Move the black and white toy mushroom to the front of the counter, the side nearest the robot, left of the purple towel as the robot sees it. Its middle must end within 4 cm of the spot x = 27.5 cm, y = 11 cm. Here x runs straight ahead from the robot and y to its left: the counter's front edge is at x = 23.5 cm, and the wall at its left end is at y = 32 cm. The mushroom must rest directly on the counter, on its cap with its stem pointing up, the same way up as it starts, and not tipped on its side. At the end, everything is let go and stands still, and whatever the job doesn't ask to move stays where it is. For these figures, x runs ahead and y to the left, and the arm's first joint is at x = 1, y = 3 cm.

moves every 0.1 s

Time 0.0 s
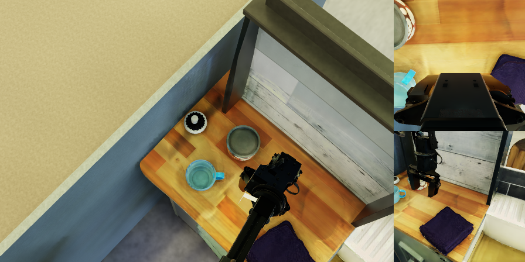C573 R527711282489599489430500572048

R497499503501505500500
R497494507503512500500
R494492512503516500500
R491491515503518500500
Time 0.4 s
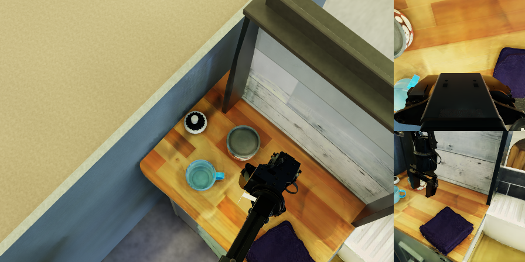C573 R525711283488599490444501583048

R487491519504518500494
R486490521505518500494
R485491522505518500494
R484491524505518500500
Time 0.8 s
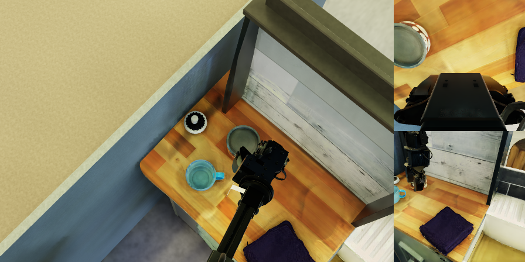C573 R520709290486599496468499595041

R484491524505518500500
R483492524505518500500
R482495524504518500495
R482495524504517500495
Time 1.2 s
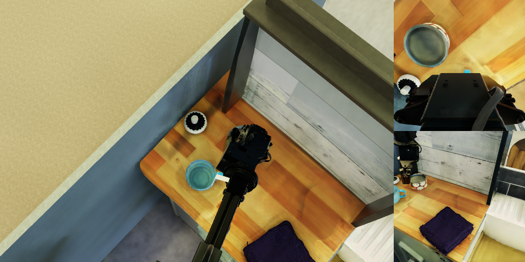C573 R514708298488599503495496600038

R482496523504517501500
R482496523504518501500
R483498522504518500500
R485498519505515500500
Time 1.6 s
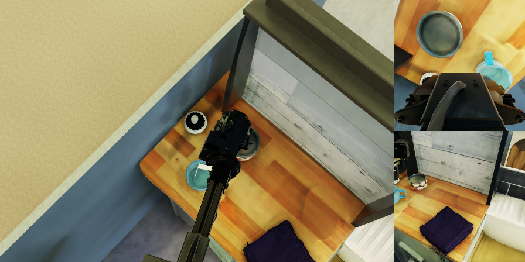C573 R507708306489599509522493597036

R489498514504510500500
R492498511503509500500
R494498511503510500500
R495499509503509500500
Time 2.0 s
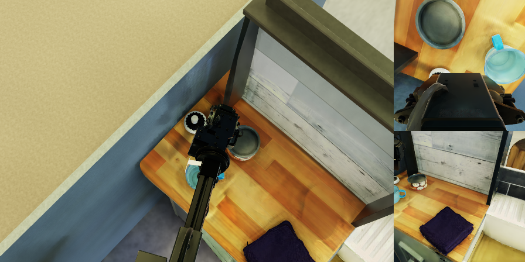C573 R504709310490599513536491593036

R495498509503508500500
R497497506502504500500
R498499505502504500500
R498501506503507500500
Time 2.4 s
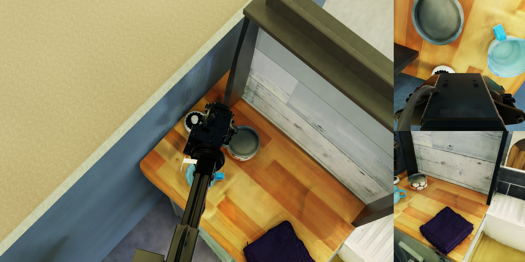C573 R502710311491598515544491589036

R498503507503508500500
R498501504502504500500
R499498502
R501497502
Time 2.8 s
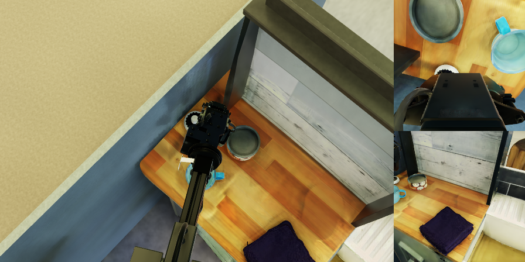C573 R501711313491598516548490587036

R501496502
R501496502
R501496502
R501496502
R501498501
R500498500
hold
R496502510
R493506519
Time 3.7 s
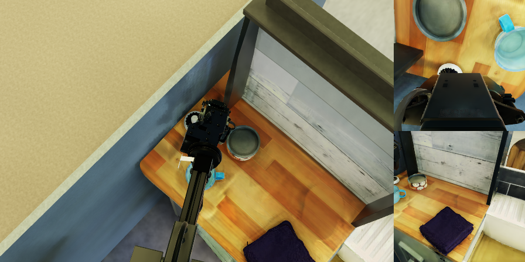C573 R501710315492598519549487586036

R493505515
R494512509
R496514508
R497514509
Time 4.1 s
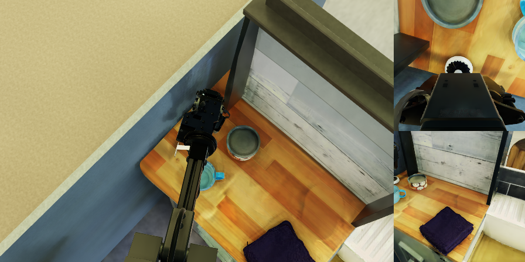C573 R499713320491598519549487586036

R497514505
R498512502
R499510501
R499510501
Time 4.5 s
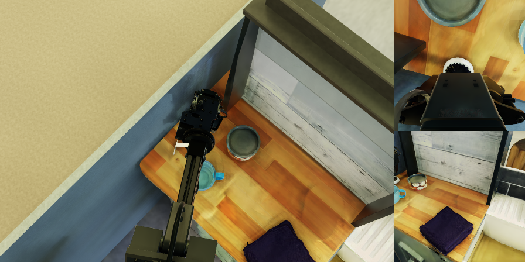C573 R499717321491598518549489587036

R499508501
R499508501
R500508500
R499507499499500500464
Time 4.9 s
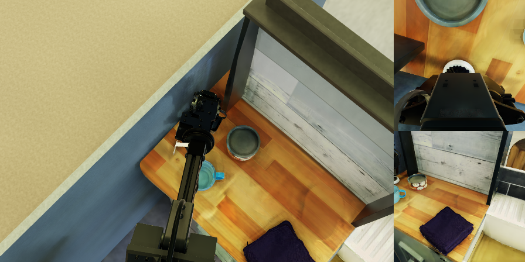C573 R499719322492598518549488586030

R499504499499500500464
R499502500500499500477
R500502500500499500488
R499502500500499499488
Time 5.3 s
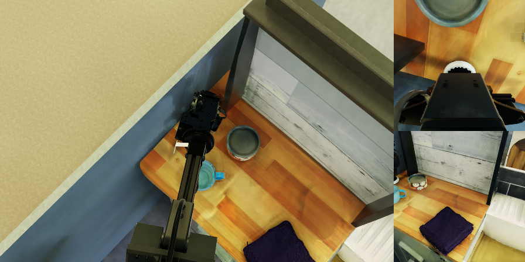C573 R499719322492598518549488586013

R499503499499500500488
R500503499
R500502500
hold
R500502499
R500502499
hold
R500493500
R501485499
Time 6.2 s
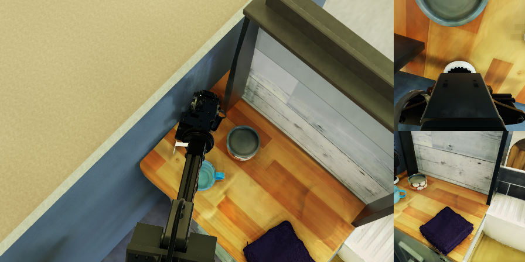C573 R498719321491598517549489587013

R503474492500499499490
R506463486502498499490
R511457472503494500490
R517457459503491500490
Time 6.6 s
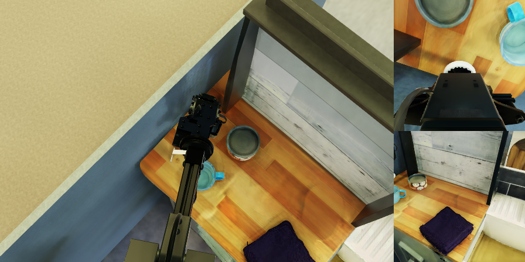C573 R499710314491599515540490591013

R519468457502493500490
R520477462503495500490
R516482464502495501490
R511486476502498501490
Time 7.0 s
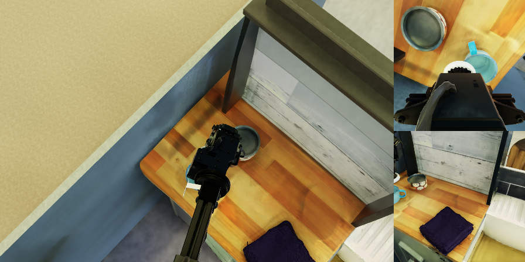C573 R505705299491599513529490595013

R511491476503498501490
R511495469502495502490
R513497463502495501490
R512494476503499500490
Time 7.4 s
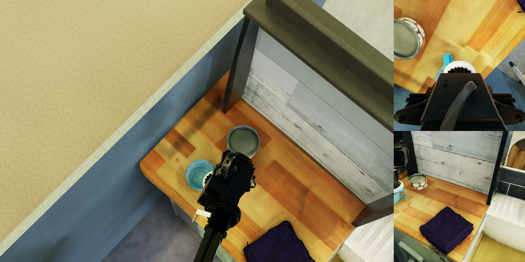C573 R508705287488599510520492598013

R511500478503499501490
R510508474503496501490
R511512469502497501490
R509506479502499500490
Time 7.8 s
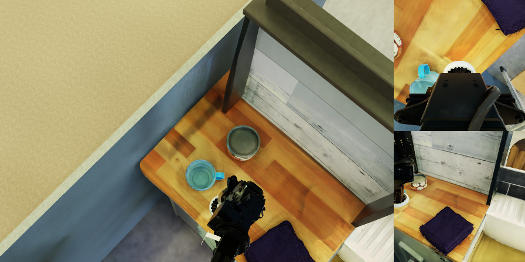C573 R511710277485599509512493599013

R507507486
R505510490503500500490
R504512490
R504509492
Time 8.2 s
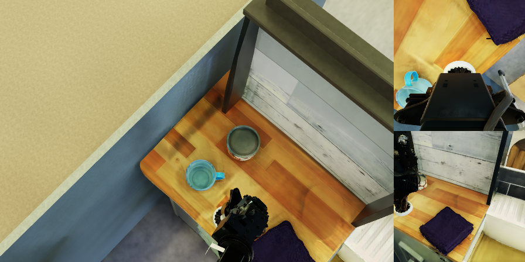C573 R513714273486598511509490599013

R503504495
R502505497
R502506499
R502507498
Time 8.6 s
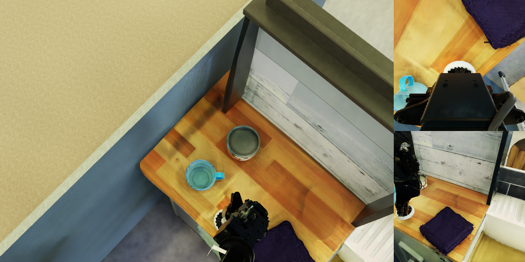C573 R513716272486598512509489599013

R502507498
R501505498
R501504499
R501504499
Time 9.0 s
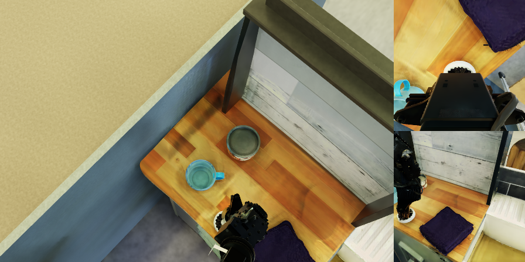C573 R513719272486598512509489599013

R501502499
R501500499
R502499500
R502499500
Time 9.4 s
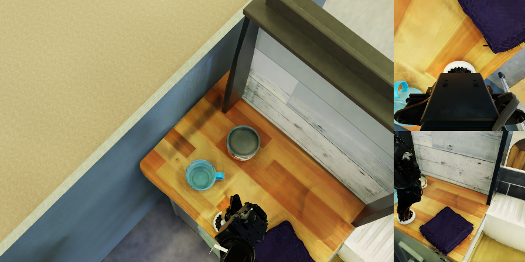C573 R513719272486598512510489599013

R502498500
hold
hold
hold
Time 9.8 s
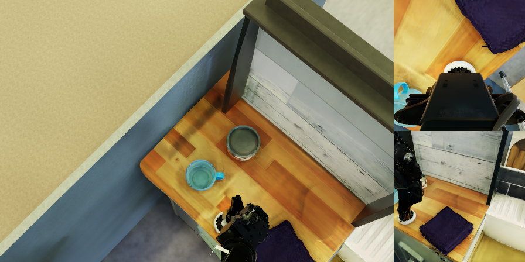C573 R513719272485598512511489599013

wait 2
R500500500500499500524
R500500500500499500524
R500500501500500500519
hold
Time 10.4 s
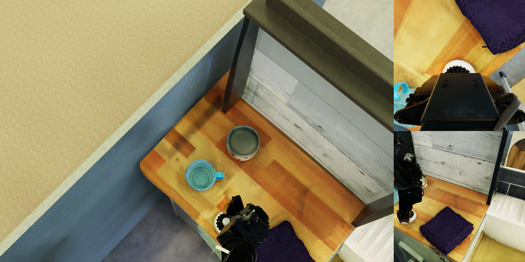C573 R513719272485598512510489599035

hold
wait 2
R500490501
R500481500
R503471497
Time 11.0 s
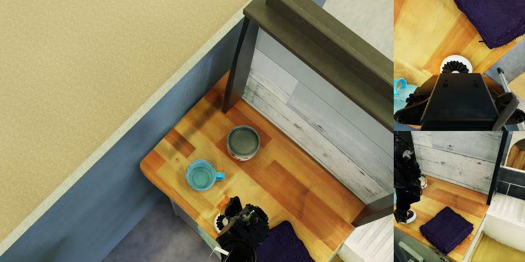C573 R512717271482598511511491599035

R506460497
R511462496502500497500
R512470494502500497500
R509484495
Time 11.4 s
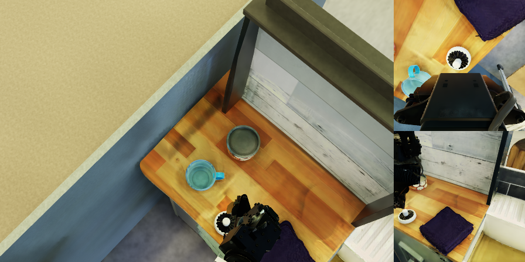C573 R514705270482598513512489599035

R506493497
R502497499
R502497499
R503497499
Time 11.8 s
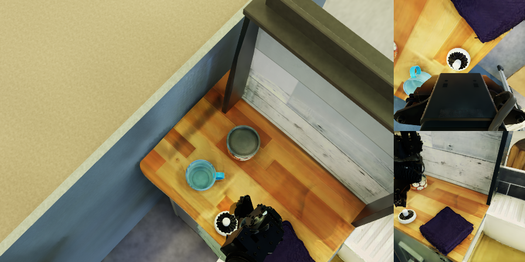C573 R515704269483598513512489599035

hold
hold
hold
hold
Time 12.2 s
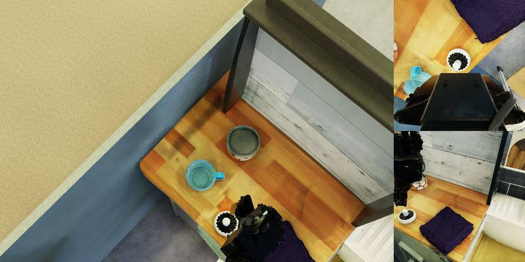C573 R515704269484598513511489599035

hold
hold
hold
hold
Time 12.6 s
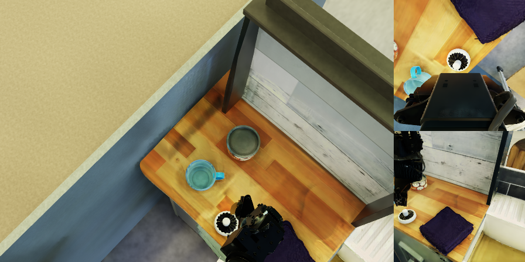C573 R515703269484598513511489599035

hold
hold
hold
hold
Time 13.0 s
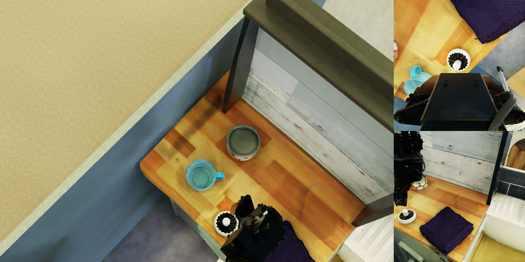C573 R515703269484598513511489599035

hold
hold
hold
hold
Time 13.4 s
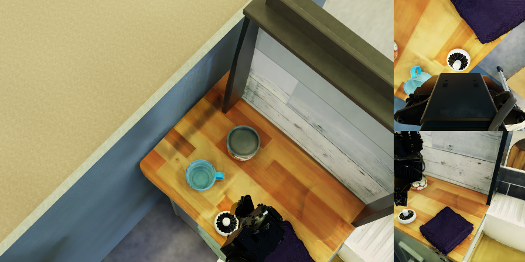C573 R515703269484598513511489599035

done
